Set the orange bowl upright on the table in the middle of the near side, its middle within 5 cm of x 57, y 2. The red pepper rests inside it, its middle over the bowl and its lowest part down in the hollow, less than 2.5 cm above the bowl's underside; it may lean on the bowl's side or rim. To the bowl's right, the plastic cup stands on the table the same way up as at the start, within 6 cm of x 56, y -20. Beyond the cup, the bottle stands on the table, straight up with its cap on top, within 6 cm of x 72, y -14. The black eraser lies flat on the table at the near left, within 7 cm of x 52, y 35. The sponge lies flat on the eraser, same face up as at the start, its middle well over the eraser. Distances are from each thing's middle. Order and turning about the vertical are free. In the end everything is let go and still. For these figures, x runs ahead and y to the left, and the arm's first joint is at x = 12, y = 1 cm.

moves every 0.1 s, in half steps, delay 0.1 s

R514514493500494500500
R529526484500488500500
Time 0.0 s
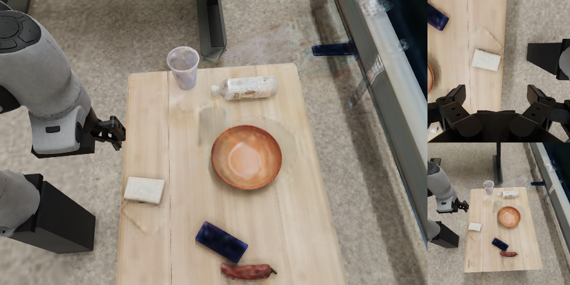C564 R441657323499600501401500488085e324572310

R550546473500478500500
R565562464500472502500
R569568460500472502500
R573570461498470504500
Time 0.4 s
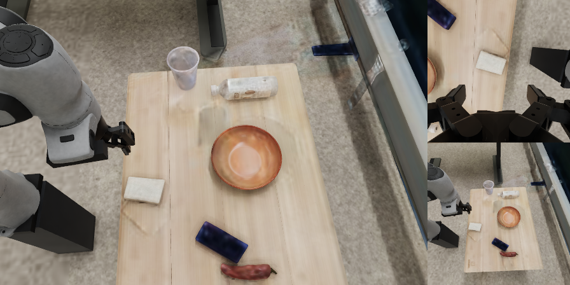C564 R446662320501600501402501480085e329570310

R575570461498470504500
R579568461498468502500
R562552472498476502500
R562552470498474502500
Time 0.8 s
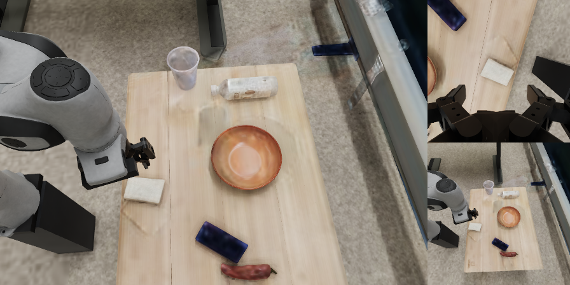C564 R455671315501600501405501468085e342566310

R566554470498472502500
R572560467498468502500
R558550474498476502500
R562556472498474502500
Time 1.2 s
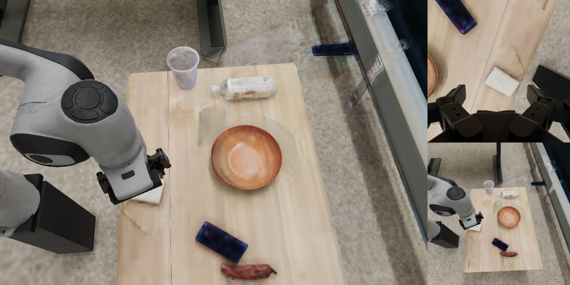C564 R463677311501600501410501457085e354564311

R566558470498472502500
R574564467500468500500
R560552474500476502500
R562556474500476502500
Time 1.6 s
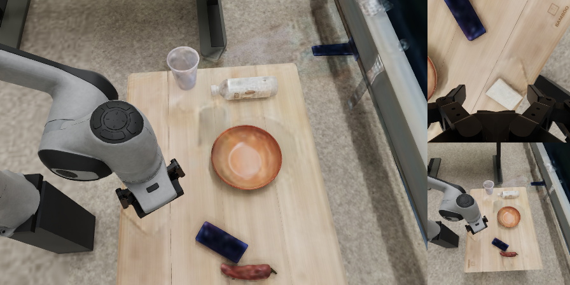C564 R471684306501600500415500447085e366564311

R568560476500474502500
R576566473502470500500
R561554480502478500500
R562560476502476502500
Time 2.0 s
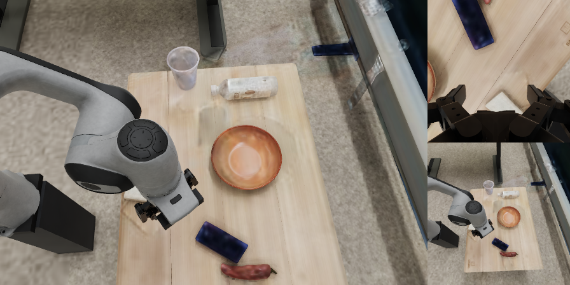C564 R479691302500600500422500437085e378566312

R566562472502474500500
R574568469502470500500
R560556472500478500500
R560564470500478500500
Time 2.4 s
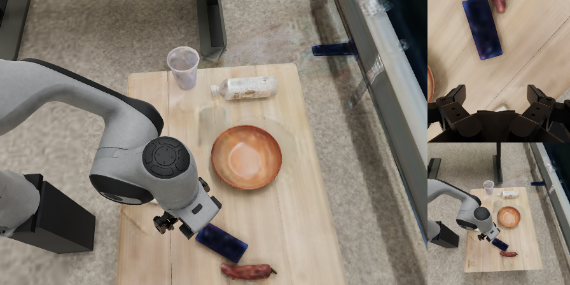C564 R486698299500600500430500428085e389570312

R562568470500474500500
R568576468502470500500
R556562476502478500500
R553566479502478500500
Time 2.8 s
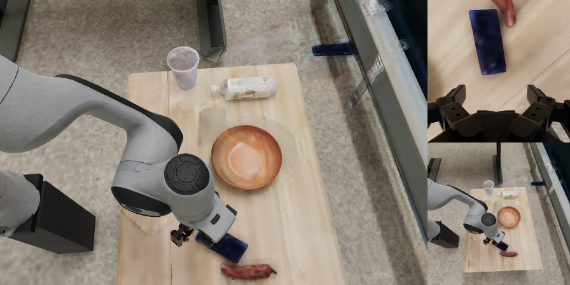C564 R493706294500600499439499421085e399575312

R547566485502480500500
R545562489502480498500
R541558489502482498500
R535550490502484498500
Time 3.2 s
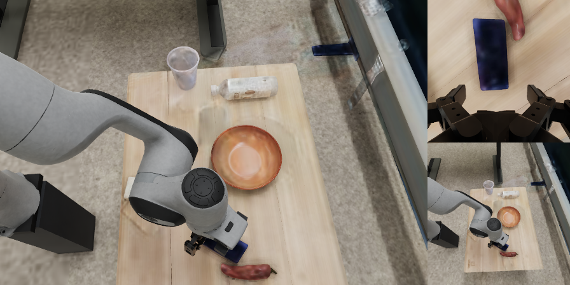C564 R499714292500600499446499416085e407580312

R526544494502488500500
R520540497502492498500
R516536499504494498500
R512534501
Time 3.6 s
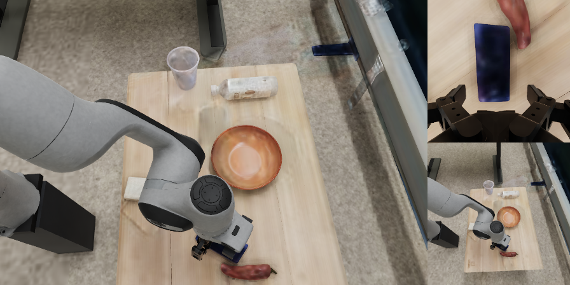C564 R501719290499600498450498413085e412583311

R510532501
R510530501
R510528501
R510522503
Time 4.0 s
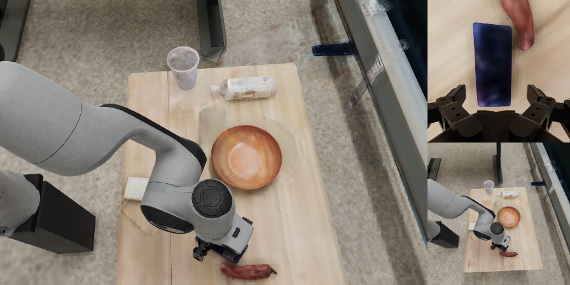C564 R501722290499600499451499413085e414585310

R510518503
R510514503
R508512503
R508510501
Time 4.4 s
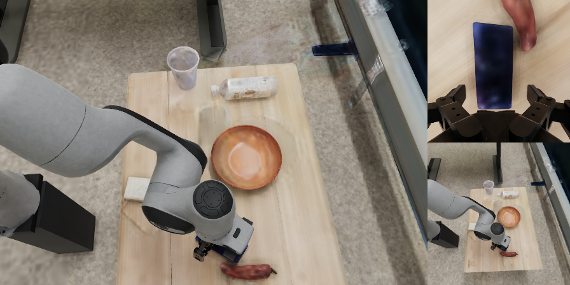C564 R502723290499600499451499413085e414586310

R508510501
R506510500
R504508500
R502506500
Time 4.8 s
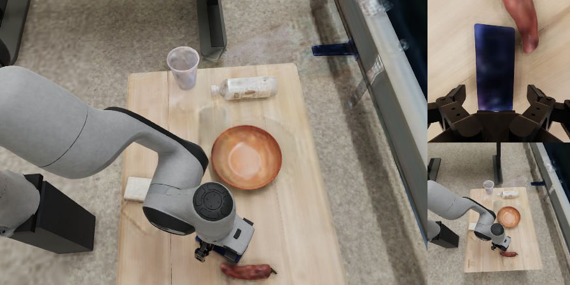C564 R502724290500600500452500413085e415586310

hold
hold
hold
hold
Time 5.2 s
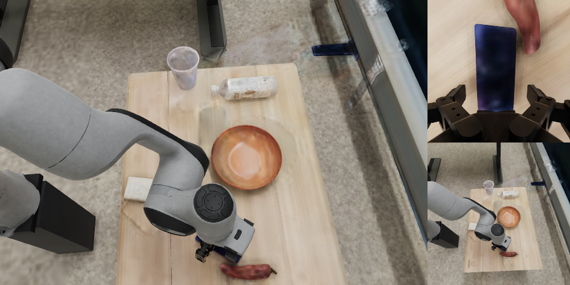C564 R503725290500600500452500412085e416587310

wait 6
R498508502
R496518504
R496528504
R498536504
R498536502
R498534500
R500526500
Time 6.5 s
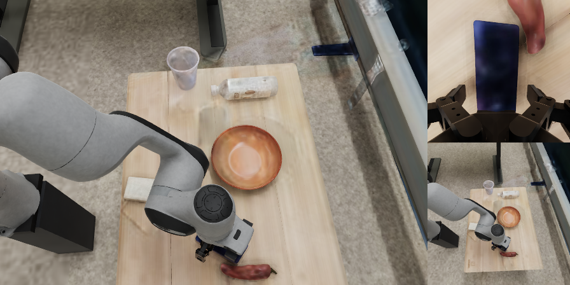C564 R502728291500600500452500412085e417589310

R502520498
R502512500
R504508500
R504506500498500500460
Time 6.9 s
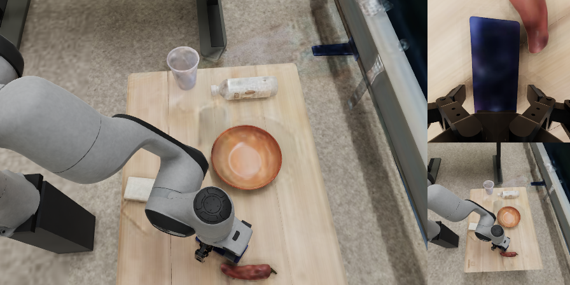C564 R502731291500600500452500413085e418590310

R504506500498500500460
R504506500498500500460
R504506500498500500460
R504504500498500500460
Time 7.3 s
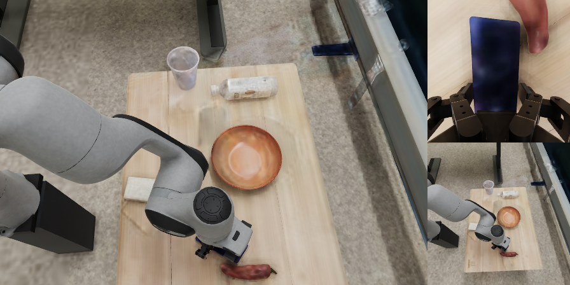C564 R502731291500600500452500412059e418590310

R502504500500500500460
R502504500500500500460
R502504500500500500460
hold
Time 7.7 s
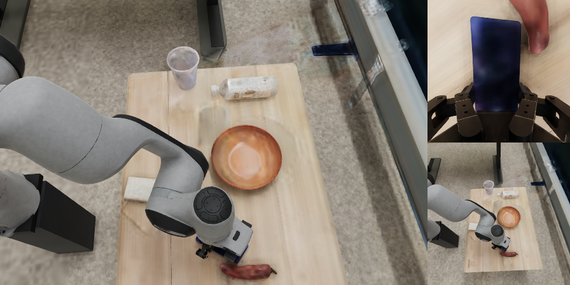C564 R502731291500600500452500412055e418590310

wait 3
R500492506
R499480510
R499458522
R496436532
R492422534
R484410533
R477424520
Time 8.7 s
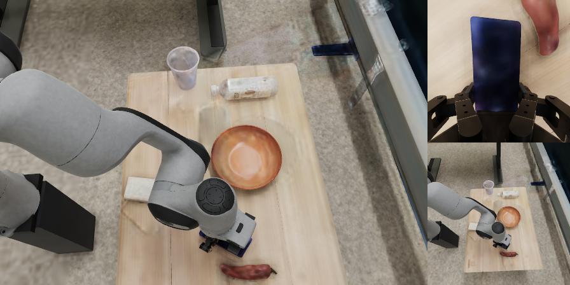C564 R505727295502600500453501412055e418589311

R471440508498504506490
R468458500498504506490
R466470496498504506490
R466476496498504506490
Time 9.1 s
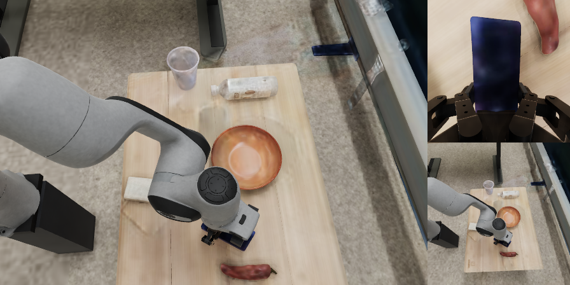C564 R506722297502600501453502412055e415586312

R466474496498504506490
R472474496
R480476501
R490482501
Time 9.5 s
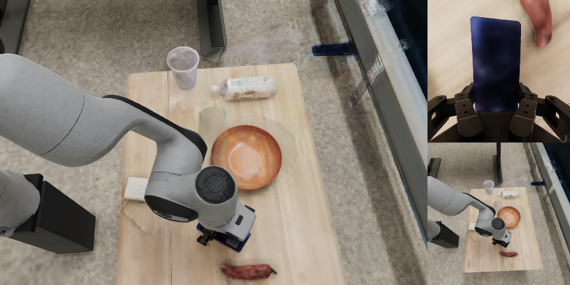C564 R503721297500600499452499412055e413585312

R496492502
hold
R502506500
R504508498
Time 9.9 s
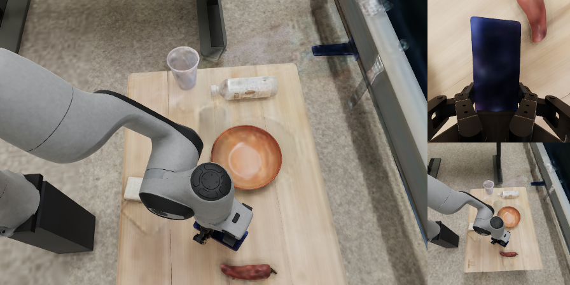C564 R501718297500600500451499413055e411583312

R506508498
R508506499
R508506499
R508506499
R508506499
R508506499
R508504499
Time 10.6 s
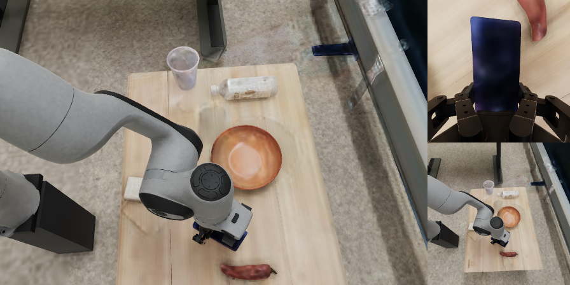C564 R501718297499600500451499413055e411583312

R508502499
R506500498
R504500498
hold
